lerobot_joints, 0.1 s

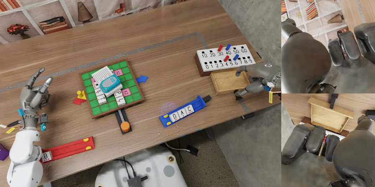R joints -128 -58 52 -133 -17 -27 24, 368 -474 135, 1 -1 -100, -83 56 -1, 73, tips -73 -123 232, -69 -210 232, -30 -138 133, -6 -138 135, 8 -150 123. L joints 49 30 22 -74 -38 -17 -1, 646 203 150, 39 -92 9, 82 31 -48, 94, tips -80 113 220, -84 227 218, -35 150 122, -17 156 123, 5 158 114. Camera 173 11 783, 41 -15 -90, -35 -94 0
{"right_j1.pos": -128.2, "right_j2.pos": -57.5, "right_j3.pos": 51.7, "right_j4.pos": -133.3, "right_j5.pos": -17.0, "right_j6.pos": -27.2, "right_j7.pos": 24.1, "right_grip.pos": 77, "right_thumb_x.pos": -73.2, "right_thumb_y.pos": -122.6, "right_thumb_z.pos": 231.7, "right_index_x.pos": -69.4, "right_index_y.pos": -209.6, "right_index_z.pos": 231.8, "right_middle_x.pos": -29.9, "right_middle_y.pos": -138.2, "right_middle_z.pos": 133.4, "right_ring_x.pos": -6.2, "right_ring_y.pos": -138.3, "right_ring_z.pos": 134.7, "right_little_x.pos": 7.8, "right_little_y.pos": -149.8, "right_little_z.pos": 123.4, "left_j1.pos": 48.7, "left_j2.pos": 30.4, "left_j3.pos": 22.1, "left_j4.pos": -74.0, "left_j5.pos": -38.3, "left_j6.pos": -16.9, "left_j7.pos": -1.3, "left_grip.pos": 100, "left_thumb_x.pos": -80.1, "left_thumb_y.pos": 112.7, "left_thumb_z.pos": 219.5, "left_index_x.pos": -83.7, "left_index_y.pos": 226.8, "left_index_z.pos": 218.4, "left_middle_x.pos": -35.1, "left_middle_y.pos": 150.2, "left_middle_z.pos": 122.3, "left_ring_x.pos": -16.6, "left_ring_y.pos": 155.7, "left_ring_z.pos": 122.7, "left_little_x.pos": 4.8, "left_little_y.pos": 158.3, "left_little_z.pos": 113.9}

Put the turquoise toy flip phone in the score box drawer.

{"right_j1.pos": -127.4, "right_j2.pos": -60.9, "right_j3.pos": 51.0, "right_j4.pos": -135.3, "right_j5.pos": -16.9, "right_j6.pos": -27.8, "right_j7.pos": 25.0, "right_grip.pos": 79, "right_thumb_x.pos": -73.1, "right_thumb_y.pos": -122.8, "right_thumb_z.pos": 231.8, "right_index_x.pos": -69.3, "right_index_y.pos": -209.2, "right_index_z.pos": 231.9, "right_middle_x.pos": -29.9, "right_middle_y.pos": -138.2, "right_middle_z.pos": 133.4, "right_ring_x.pos": -6.2, "right_ring_y.pos": -138.3, "right_ring_z.pos": 134.7, "right_little_x.pos": 7.8, "right_little_y.pos": -149.8, "right_little_z.pos": 123.4, "left_j1.pos": 48.7, "left_j2.pos": 30.4, "left_j3.pos": 22.1, "left_j4.pos": -74.0, "left_j5.pos": -38.3, "left_j6.pos": -16.9, "left_j7.pos": -1.3, "left_grip.pos": 100, "left_thumb_x.pos": -80.1, "left_thumb_y.pos": 112.6, "left_thumb_z.pos": 219.5, "left_index_x.pos": -83.7, "left_index_y.pos": 226.8, "left_index_z.pos": 218.4, "left_middle_x.pos": -35.1, "left_middle_y.pos": 150.2, "left_middle_z.pos": 122.3, "left_ring_x.pos": -16.6, "left_ring_y.pos": 155.7, "left_ring_z.pos": 122.7, "left_little_x.pos": 4.8, "left_little_y.pos": 158.3, "left_little_z.pos": 113.9}
